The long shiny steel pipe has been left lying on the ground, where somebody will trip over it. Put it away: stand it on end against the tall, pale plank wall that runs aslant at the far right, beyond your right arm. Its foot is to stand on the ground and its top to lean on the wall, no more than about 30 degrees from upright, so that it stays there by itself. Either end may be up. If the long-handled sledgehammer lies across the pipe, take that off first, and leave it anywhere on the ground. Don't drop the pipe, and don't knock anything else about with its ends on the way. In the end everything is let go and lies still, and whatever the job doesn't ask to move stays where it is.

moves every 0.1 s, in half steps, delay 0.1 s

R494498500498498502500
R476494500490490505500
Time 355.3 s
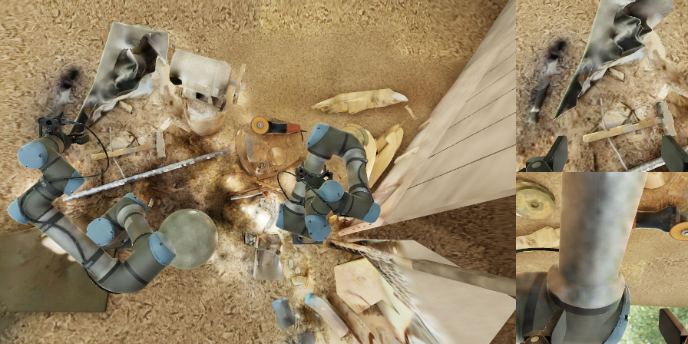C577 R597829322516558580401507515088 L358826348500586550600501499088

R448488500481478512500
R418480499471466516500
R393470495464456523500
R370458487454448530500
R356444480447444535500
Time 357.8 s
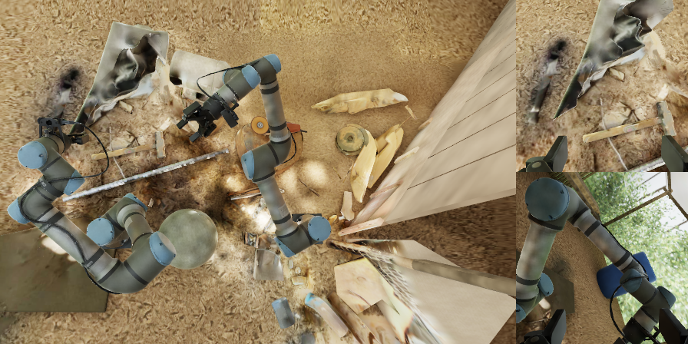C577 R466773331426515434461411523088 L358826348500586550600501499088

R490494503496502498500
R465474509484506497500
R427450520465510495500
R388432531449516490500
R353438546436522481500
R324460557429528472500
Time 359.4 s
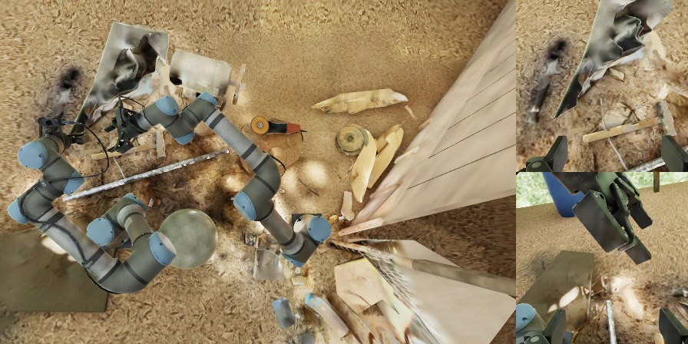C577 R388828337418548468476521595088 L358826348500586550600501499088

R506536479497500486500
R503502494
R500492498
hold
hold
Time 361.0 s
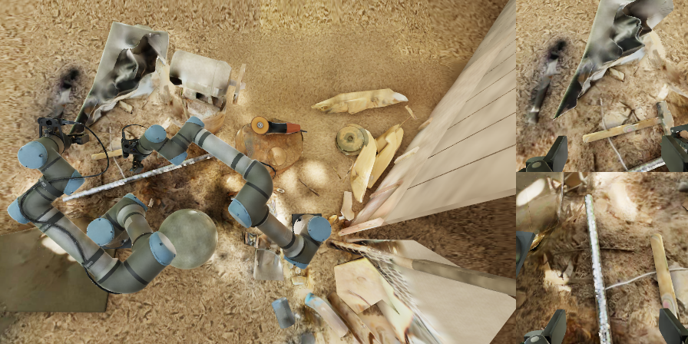C577 R394902333449584481478509597088 L358826348500586550600501499088

R559656485520486470500
R559636485516486473500
R561634483516486473500
R530560494507494489500
R508514497
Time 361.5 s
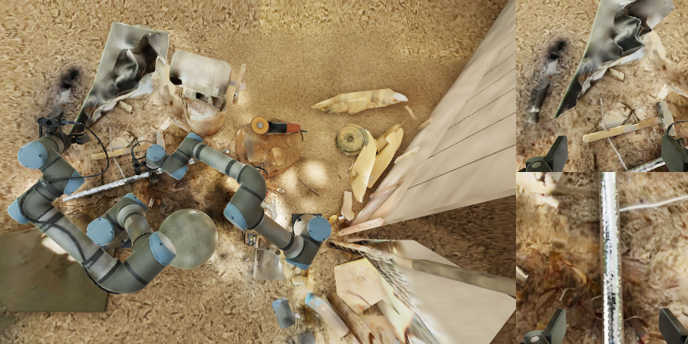C577 R408937330471595490468501595088 L358826348500586550600501499088

hold
hold
hold
R496510500500500500490
R490520501500500500490
R488530501500500500491
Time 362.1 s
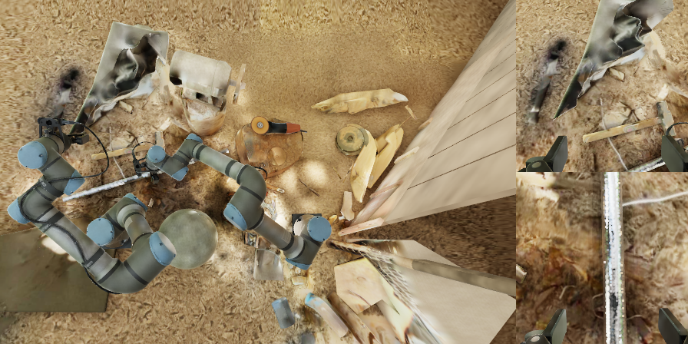C577 R408939329472595490468500595082 L358826348500586550600501499088

R490528499
R490528499500500500490
R488528499500500500490
R488532499500500500491
R492526499
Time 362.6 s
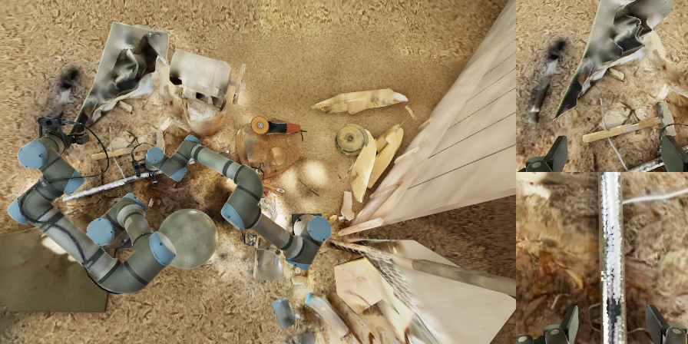C577 R406946329472595490468500595067 L358826348500586550600501499088

R492528499500500500490
R490528499500500500490
R490534497500500500491
R492526497
R496516498500500500460
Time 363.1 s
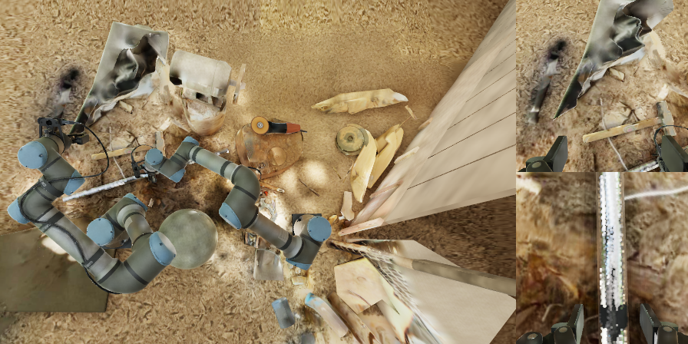C577 R404952329472595490468501595057 L358826348500586550600501499088

R498506500500500500460
R500502500500500500460
R498502500502500500460
R500502500500500500471
R500502500500500500470
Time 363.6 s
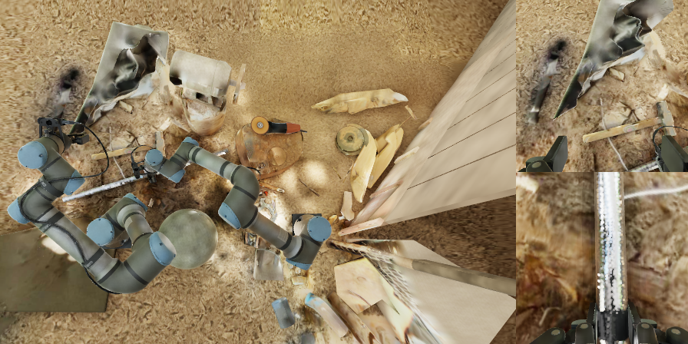C577 R403953329472595490468500595030 L358826348500586550600501499088

R500502500500498500470
hold
hold
hold
hold
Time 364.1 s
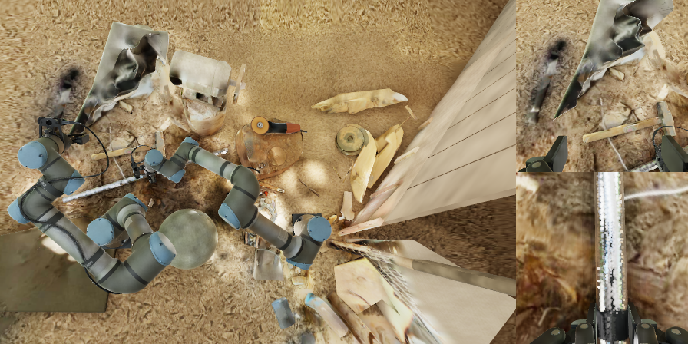C577 R403953329472595490468500595030 L358826348500586550600501499088

R500490500
R500478500500502498490
R500466500
R496456500
R494454500502502502490
R496468500
R496466500
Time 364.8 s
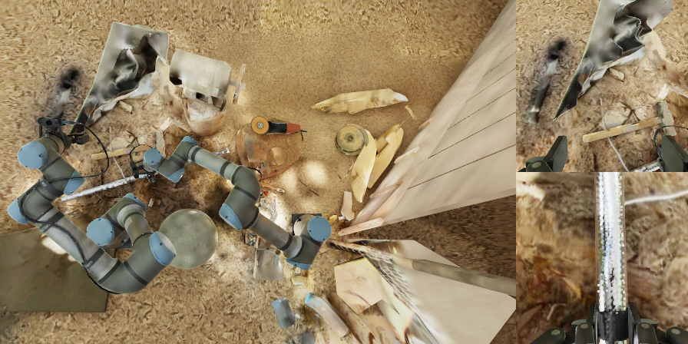C577 R403948328473596491469500595030 L358826348500586550600501499088

R496464500500502500490
R494456500
R492456503500504500490
R494454500
R496466500
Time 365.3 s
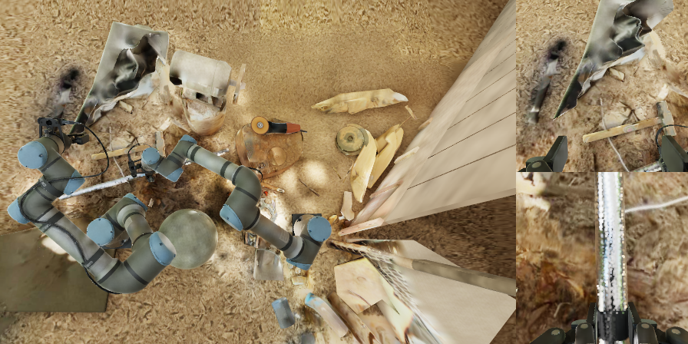C577 R403942328474596491471501596030 L358826348500586550600501499088

R494466500502502500490
R494464500
R492454501502504500490
R494454500
R492454501502504500490
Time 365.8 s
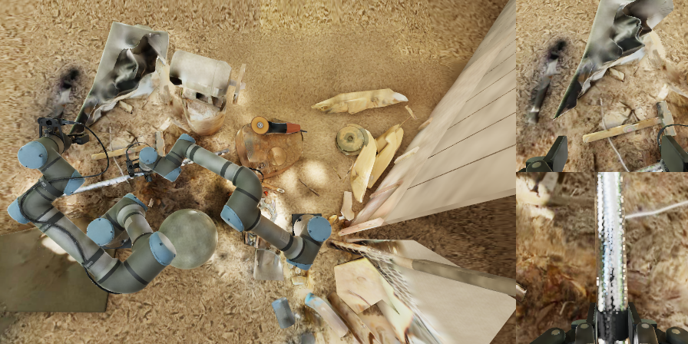C577 R402936328475596492473501596030 L358826348500586550600501499088

R494466500
R492466501
R494464500500502500490
R492454501
R492454499502504500490
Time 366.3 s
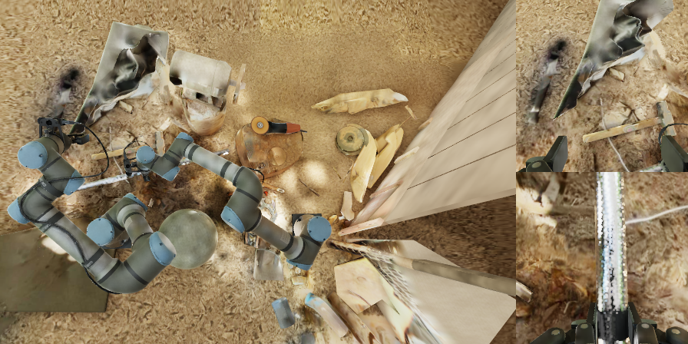C577 R401930328476597493474501597030 L358826348500586550600501499088

R492454499502504500490
R494466499
R492466501502502500490
R492464501502504500490
R490456499
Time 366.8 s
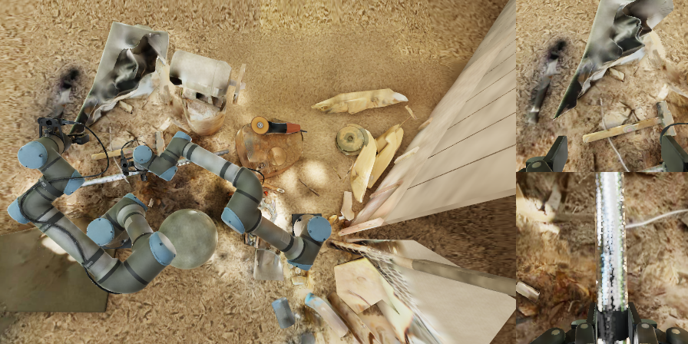C577 R400924328477597494477500597030 L358826348500586550600501499088

R494460499500504498490
R492458499
R492470501
R496490500
hold
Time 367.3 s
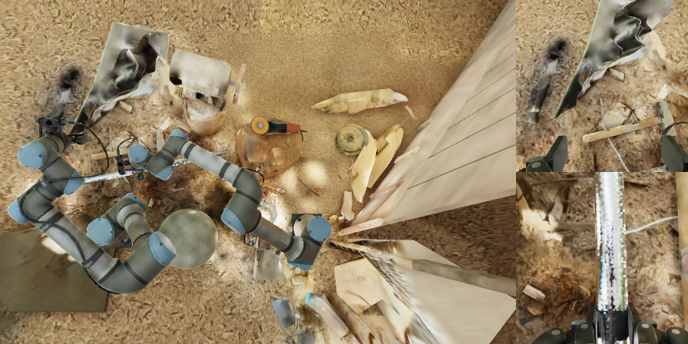C577 R399917328478597495479501598030 L358826348500586550600501499088

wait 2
R504492504502502500490
R520476518504504496490
R544448541505506492490
R571416562507506487490
R597388580511508483490
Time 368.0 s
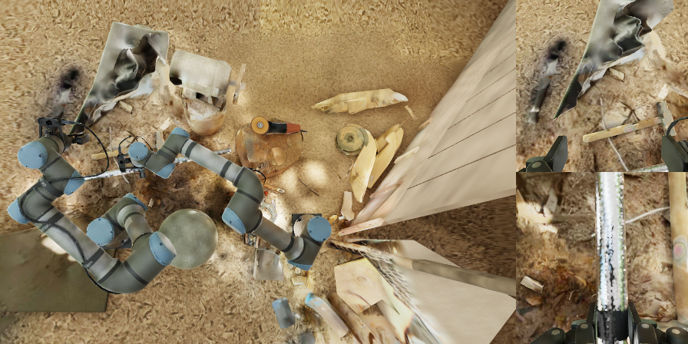C577 R404912332481598497481499598030 L358826348500586550600501499088

R626368588512510477490
R652350594514512473490
R678328592514510471490
R704312585513510467490
R727304573513510463490
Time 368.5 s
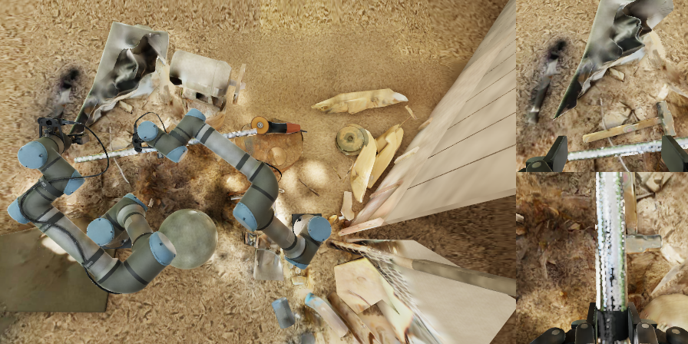C577 R437880352502600507488493599030 L358826348500586550600501499088

R650370544508506477490
R661364533508506475490
R696342522507506469490
R672360522508506473490
R675358504506504475490
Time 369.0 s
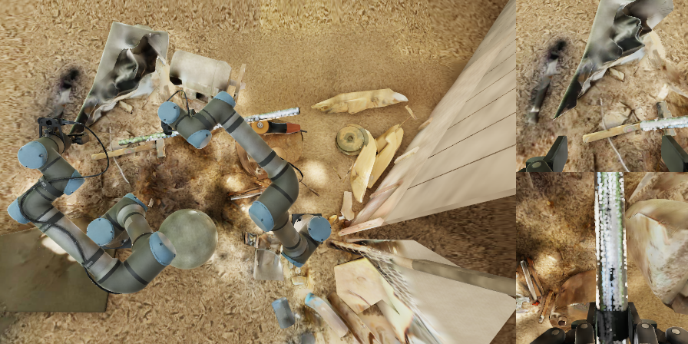C577 R481844362528595513492489599030 L358826348500586550600501499088

R704346491503506470490
R680364491504504474490
R673368478504504476490
R693358460502502472490
R674372465502502474490
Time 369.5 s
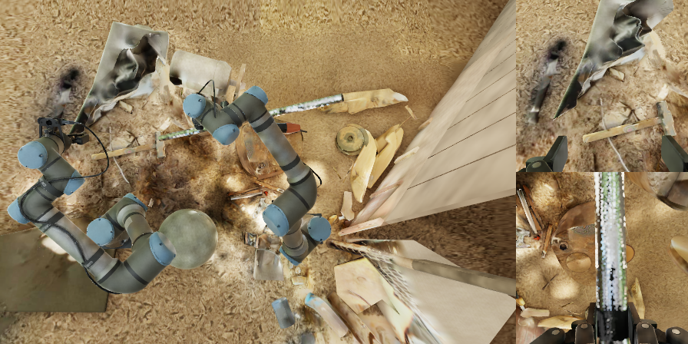C577 R520815360547587514492488599030 L358826348500586550600501499088

R659382455500502476490
R670378440500502472490
R722340413499502466490
R697358409499500468490
R669382414498500472490
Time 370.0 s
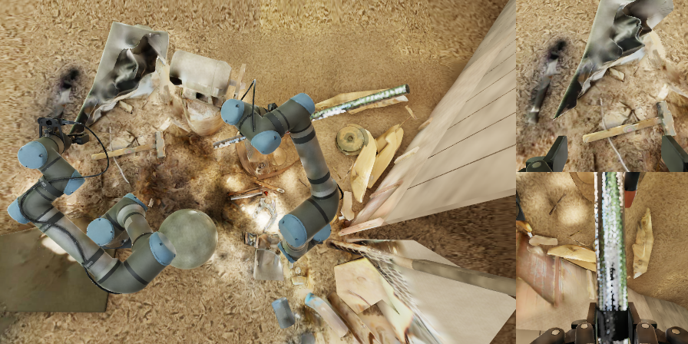C577 R564783346566574513491490599030 L358826348500586550600501499088

R642400420498500476490
R611424431497500482490
R580444447497500486490
R549466466499500492490
R521484484
